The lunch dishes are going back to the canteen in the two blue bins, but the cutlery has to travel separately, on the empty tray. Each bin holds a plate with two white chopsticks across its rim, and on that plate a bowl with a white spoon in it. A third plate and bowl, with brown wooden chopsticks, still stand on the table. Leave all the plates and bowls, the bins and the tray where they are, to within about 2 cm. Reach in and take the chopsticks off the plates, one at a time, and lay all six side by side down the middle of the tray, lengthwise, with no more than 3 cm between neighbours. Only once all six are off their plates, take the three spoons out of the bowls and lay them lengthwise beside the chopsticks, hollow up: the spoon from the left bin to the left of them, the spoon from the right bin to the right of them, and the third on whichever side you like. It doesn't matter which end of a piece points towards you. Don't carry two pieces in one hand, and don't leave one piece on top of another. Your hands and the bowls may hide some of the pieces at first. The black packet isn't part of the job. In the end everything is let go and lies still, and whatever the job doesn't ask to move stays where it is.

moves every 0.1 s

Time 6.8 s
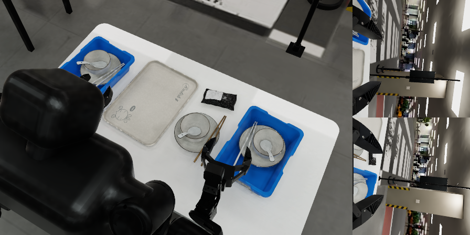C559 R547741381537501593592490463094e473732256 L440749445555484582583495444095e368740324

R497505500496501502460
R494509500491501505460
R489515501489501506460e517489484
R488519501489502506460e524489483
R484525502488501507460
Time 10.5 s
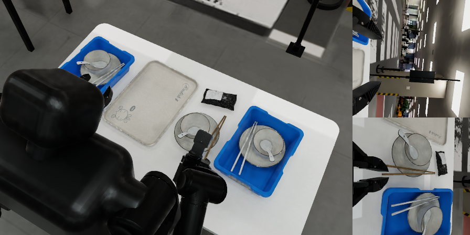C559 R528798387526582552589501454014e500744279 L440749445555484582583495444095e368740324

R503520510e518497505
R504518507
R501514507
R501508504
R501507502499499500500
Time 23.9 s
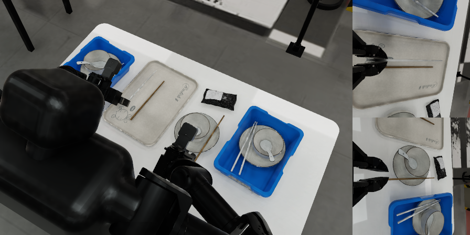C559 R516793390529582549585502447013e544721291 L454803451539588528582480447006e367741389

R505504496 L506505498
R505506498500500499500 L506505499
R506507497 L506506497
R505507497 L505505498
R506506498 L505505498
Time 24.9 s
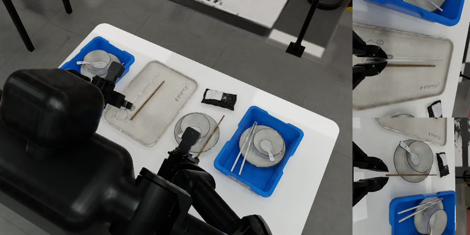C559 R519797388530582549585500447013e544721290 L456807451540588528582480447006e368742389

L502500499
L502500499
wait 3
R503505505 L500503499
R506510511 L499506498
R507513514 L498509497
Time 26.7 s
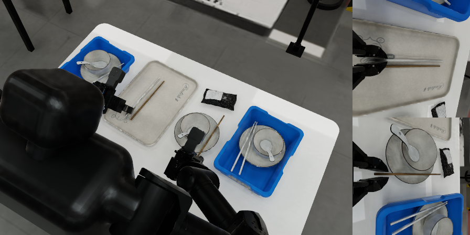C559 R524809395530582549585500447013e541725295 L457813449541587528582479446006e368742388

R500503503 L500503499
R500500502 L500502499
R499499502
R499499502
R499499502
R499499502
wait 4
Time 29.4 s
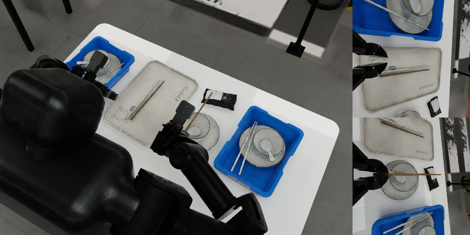C559 R509784408523582552585510448005e540727305 L441792454542586531577485438013e353735391

R478495516501501504496 L474486506503503501500
R480503515501501503496 L476492507503502502500
R480507516501500503496 L478496505503502502500
R479510516501500503496 L478496507503502501500
R480510516501500503496 L478497506502502501500
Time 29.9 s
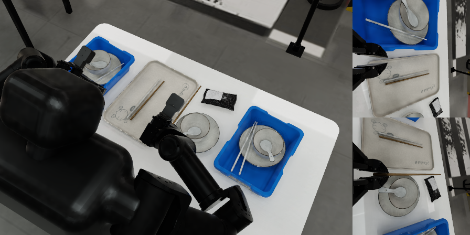C559 R498786417518582554583516447005e533733312 L430788458542585532574489434013e343727391

R479511515501500503496 L477497506502502501500
R480511516501501502496 L477496506503502501500
R479511516501500503496 L477497506503502502500
R480511515501500503496 L478498505502502502500
R482511515501501502496 L478499506502502501500
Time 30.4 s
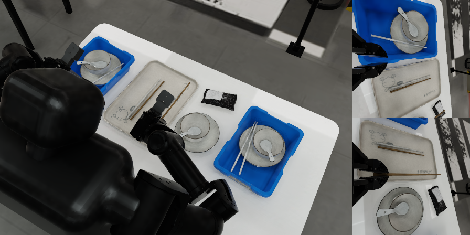C559 R487792425514582556582522447005e525737320 L419787461543584534571492430013e334719390

R479512515501500503496 L477502506503502501500
R480513515500500503496 L477505505503502501500
R481513515500501503496 L478507504502502502500
R481512516501501503496 L477507505502502502500
R481513515501500502496 L478508505502502501500
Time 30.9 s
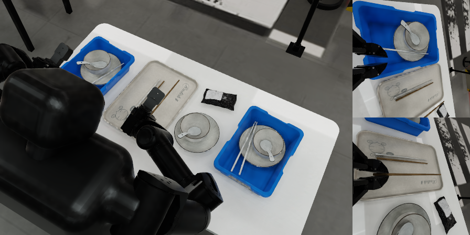C559 R476798434510581557581527447005e516739326 L409788464544582536568496427013e328712387

R481514514501500502496 L478509505502502501500
R489509508 L486507502
R492508507500500501496 L487506503501501502500
R490508509501500502496 L488506504
R488508508 L487506504501501501500
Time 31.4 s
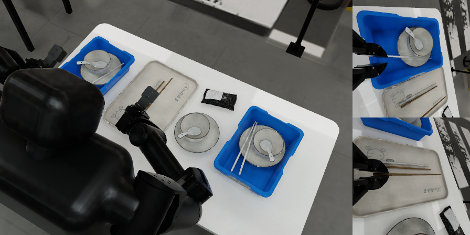C559 R469802439507581559580531448005e509740331 L402792466544582537566498425013e325709386

R494506504 L492504502
R496505503 L495505502
R496506504500501501496 L497506503
R495506504e500496508 L498507502
R496506503e502495508 L499505502
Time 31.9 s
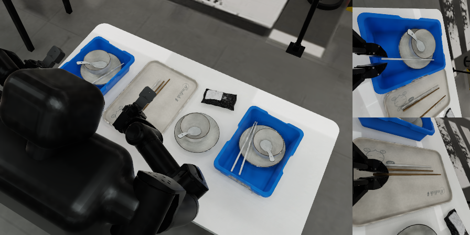C559 R467805441507581559579532447005e507740334 L400794467543582537566499425013e325709386

R497505503 L500505502
R496506502 L500505502501501500500
R496505502 L500505502
R498503501 L499504501
hold
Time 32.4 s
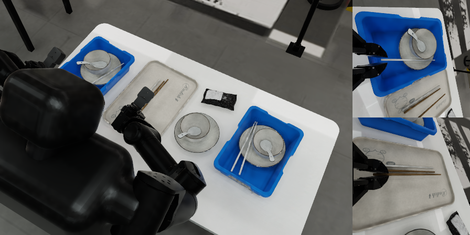C559 R465807442507581559579532447005e506739336 L400796468544582537565500424013e326710387

hold
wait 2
R500503500 L505505504
R500506500501500501496 L509510508
R500508500 L511514509
R500509499 L510514508
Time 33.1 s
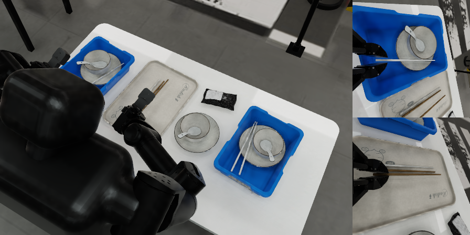C559 R465809443506580560579533448005e505739336 L404801471544582537565500424013e329714389

R500508499 L509513507
R499505499e503497505 L505507504
R499505499e504496506 L503506502
R500504500 L502507503
R501505500 L502508502
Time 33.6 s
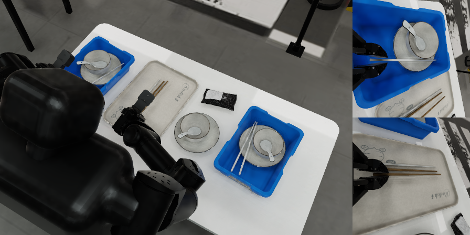C559 R465812443506580560579533448005e505738337 L406805472544582537565500424013e333718390

R499505500 L502507502
R499504500 L502507502
R499504500 L502507501
R499504500 L502506502
R499502500 L501504501
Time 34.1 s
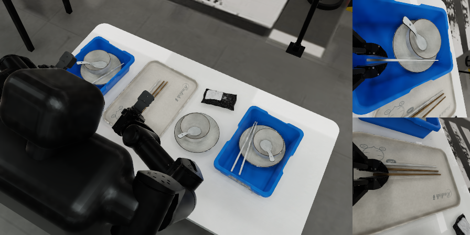C559 R464813443506580559579533448005e504738338 L407808473544582537565500424013e335720390

Re503497503
Re503497503
hold
hold
hold
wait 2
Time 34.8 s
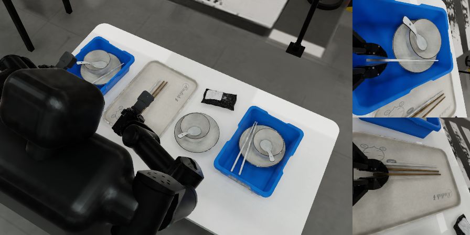C559 R464813443506580559579533448005e505738338 L407808473544582537565500424013e335720390

hold
hold
R500500500500500500514 L500500500500499500487
R500500500500500500509 L500500500500499500487
R500500500500500500506 L500499500500500500492
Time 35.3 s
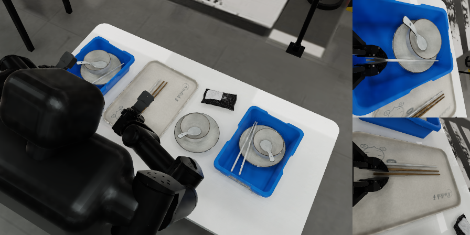C559 R464813443506580559579533448012e505738339 L407809473544582537565500424006e335720390

L500499500500500500495
L500499500500500500495
L500500500500500500495
R502493498 L500496499
R504485497 L501491499
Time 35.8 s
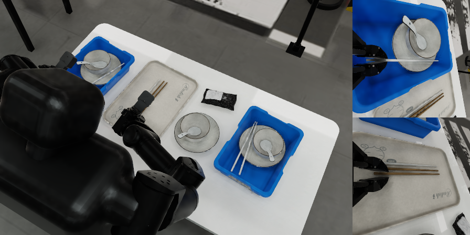C559 R465812442506580559579532448013e507737338 L407807473544582537565499424006e335720390

R511477493499499499500 L502487498
R516472490 L503486497
R514478493 L502490497
R518475488499499498500 L504483496
R527468480498498497500 L506475494500499500495
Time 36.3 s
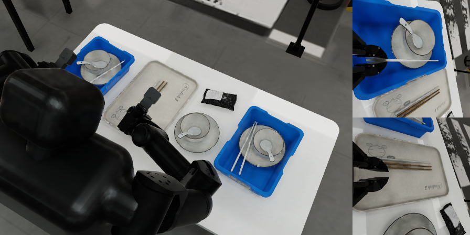C559 R474800435508582557580529448013e518735333 L409800471544582537566499425006e333718390

R530467483499499497500 L512474495499498499495
R524472485499499498500 L515481494498497499495
R520474486499499498500 L518482495499497498495
R524476486499499497500 L520482495499497498495
R523477485 L521483494498497498495
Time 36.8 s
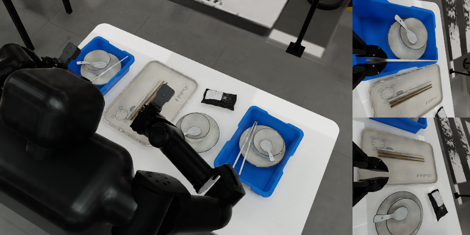C559 R487787427511583554582523448013e531730326 L417791467543583536570495429006e335719390

R517483489500499498500 L517487496
R516487490 L515490497500498498495
R517488488499499498500 L515492495499497498495
R524491486498499497500 L519496493498498498495
R522494486 L518501495499498499495
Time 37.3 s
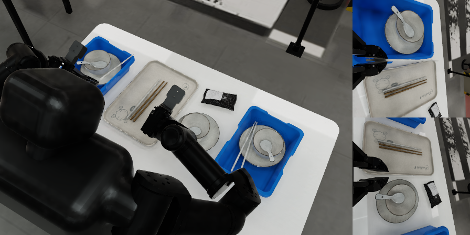C559 R498782420513584553584519449013e540725319 L424787464543583537573492432006e340725390

R523498485499500498500 L519505493498498498495
R522501484 L518507492498497498495
R521503484499499498500 L517507494498497499495e517516496
R523503484 L518507492498498499495
R522502484499499498500 L518506493498498498495
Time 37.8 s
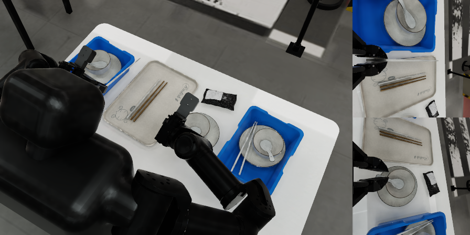C559 R510783412515584551585516449013e546719310 L433791460543583536576488436006e347732389

R522503483498499498500e507493481 L518506493498498498495
R521503484e506494481 L517508493498498499495
R522503484499499499500 L517509493498498499495
R523502484498499497500 L516510493498497499495
R523502484498499498500 L516511493498497498495
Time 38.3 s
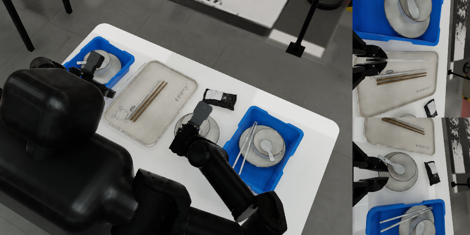C559 R521784403517585549586511450013e550714300 L441795457543583535579485440006e354737387

R522503484499499498500 L516511493498498498495
R523504483 L514512494498498499495
R521504484499499498500 L515512494499498499495
R523504484498499498500 L515512494499498499495
R523505484498499498500 L515513493498498499495
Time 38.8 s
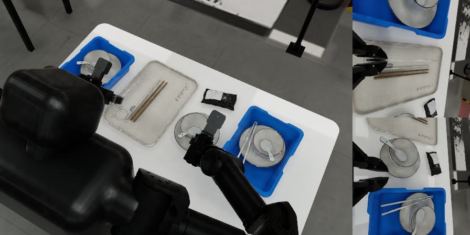C559 R533786395519586548587508451013e554707292 L448801454544583535580481444006e360741384

R524505484 L514513495498497499495
R524506484498500497500 L512514495
R524506484498500497500e501492486 L510515495
R523506484499499498500 L506510497
R525507483499500498500 L503503498
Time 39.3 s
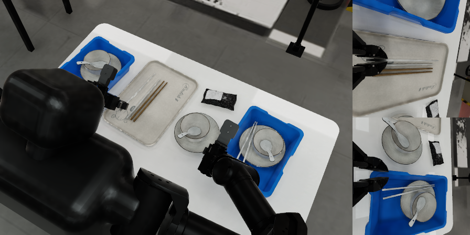C559 R545789387521586546587504452013e555701286 L452807452543583534582480446006e363743382

R515505490
R512504492499500498500
R513504492
R515505490498500499500
R510504493
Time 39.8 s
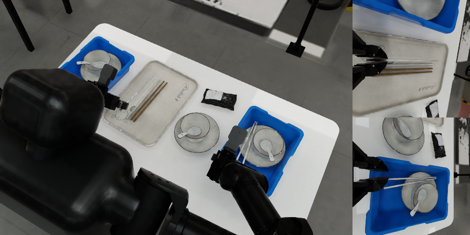C559 R551791382523587544587501452013e555698283 L452807452543583534582480446006e363743382

R506505497
R505507498
R505508498500499499500
R504508498
R504507499
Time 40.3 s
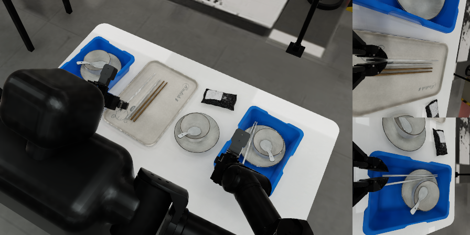C559 R554794381523586544588501452013e555698283 L452807452543583534582480446006e363743382

R504507499
R503506499
R501503499
hold
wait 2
R501507505 L500503501
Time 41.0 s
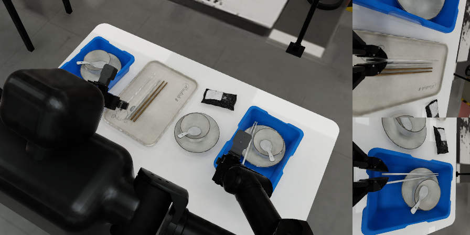C559 R555796381523586544588501452013e555699283 L452807452543583534582480446006e363743382

R503512510 L500506501
R504516511499499499500 L500509500
R506516510 L500510499
R504514509 L500508499
R503507504 L500505499
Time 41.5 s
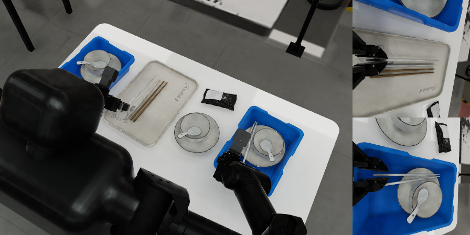C559 R557802386524587544588500453013e554705288 L453810452543583535582480446006e364743382

R502506503 L500504499
R502508502 L500505499
R501509502 L500506499
R501508502 L500505499
R501507502 L500505499
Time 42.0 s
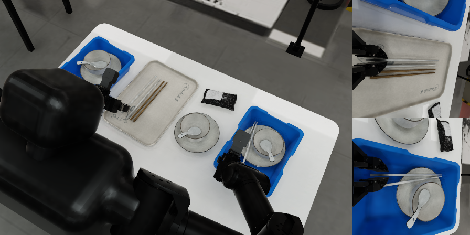C559 R558806387524587544588500453013e553707290 L453812452543583535582480446006e364743382

R502507502 L500505499
R502507502 L500505499
R501504501 L500503499
hold
hold
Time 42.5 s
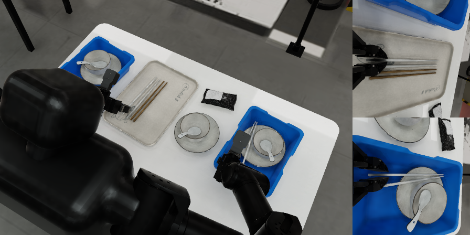C559 R558808388524587544588500453013e552709291 L453814452543583534582480446006e364743382

hold
R500500501500499500487 L500500500499500499514
R500500501500500500487 L500500500499500499508
R500500500500500500493 L499500501500499500506
R500500500500500500495
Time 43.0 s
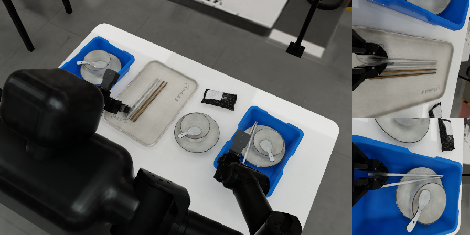C559 R558808388524587544588500453005e553708291 L453814452544583534582479446013e364743382

R500500500500500500495
R500500500500500500495
hold
R500492500 L499496500
R500484500 L498492500
R497472504 L497488502
R492465507501500501495 L496486502
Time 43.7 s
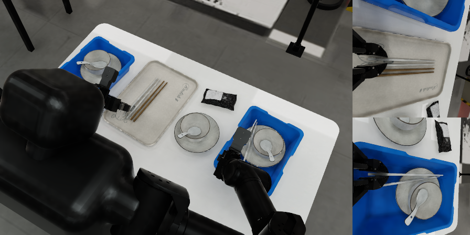C559 R557801388523587543588500453005e554706290 L453810452544583534582479446013e364743382

R492472507 L496488503
R487478510501500501495 L494488505501502501500
R478478513501500502495 L490486506501503502500
R473475519502500503495 L489483510501503502500
R484485512 L494489508
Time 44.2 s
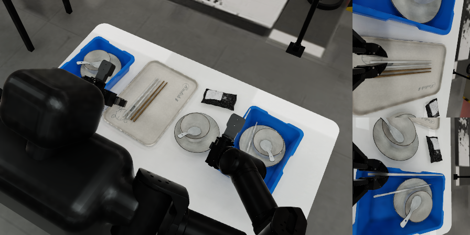C559 R549790393521587544588503452005e555704291 L450804454544584533580480443013e361741385

R484485512 L490488511501503501500
R478482513500500502495 L485485512501505502500
R475481516502500503495 L483484516502504502500
R479483515e496511508 L483482516502506502500
R478485515501500502495 L479479517502507503500
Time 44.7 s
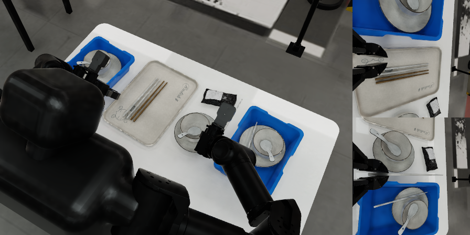C559 R539782400519587545587506451005e554708296 L442797459544585529575483436013e356735392

R474487516501500503495 L477476522502507503500
R476489515501500502495 L477477521502507503500
R473492516502500503495 L476478521502507503500
R474496516502501503495 L476479519502507503500
R474502515 L475478520502507504500e481466520
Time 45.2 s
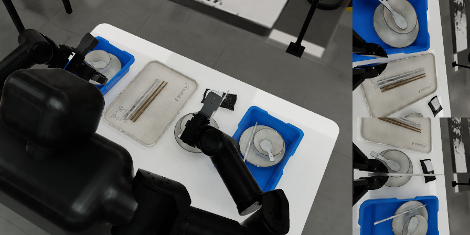C559 R526779408516587547586511450005e550714303 L431785469545586525566487426013e348723402

R475507515500500502495 L475479519502507504500e482464519
R476510514500500502495 L476478521502507504500
R477510514501501502495e484519514 L476479519501507504500
R477511514e483519513 L477481518502506503500
R477511514500501503495 L479484517502505503500
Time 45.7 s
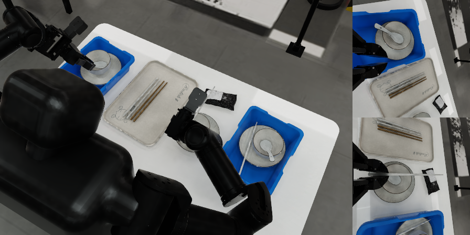C559 R513784415513587547585514450005e543723312 L420775478543588522557492418013e341708409

R477511514 L482490514501505503500
R477511513501501502495 L484492514501504502500
R476511514 L484497512501504502500
R477512513500501502495 L483500513501504502500
R476511513500501502495 L483503512501504503500
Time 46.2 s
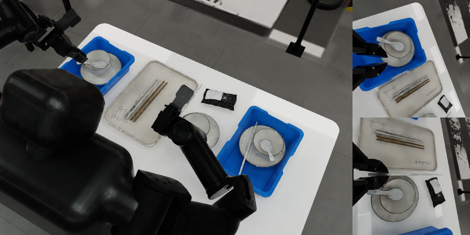C559 R501789423510587548584518449005e535729319 L412772484542589519550495413013e339701411

R477511514500501502495 L483504512501504503500
R476511514500500502495 L484506511501504502500
R477510514501500502495 L484507512501503502500
R477510514 L484509511500503502500
R477511514501501502495 L485509511500503502500
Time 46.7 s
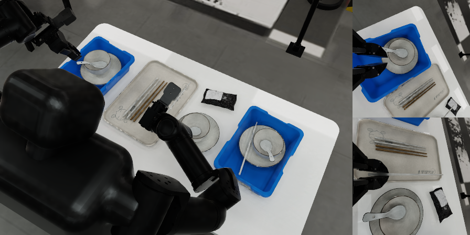C559 R489794430508587549583522448005e526733327 L405776490541590517543498410013e339700412

R476511514e478509512 L485510511501503502500
R478512514500501502496e478508512 L487510510501503501500
R476513513500501503495 L488512509500503501500
R479512513 L488513510500503502500
R477514512500500502495 L494515508
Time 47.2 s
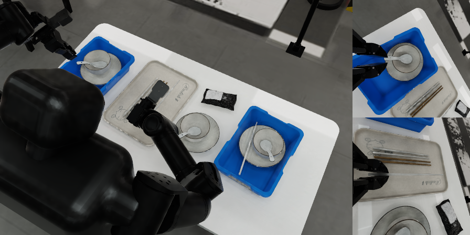C559 R477801437505587550581525447005e516736333 L399781495540590516538500407013e341701413

R478514513500500502495 L499517506500501501500
R489508508 L501511502
R492510506501501501495 L499503500
R492514507
R490515504e494497510
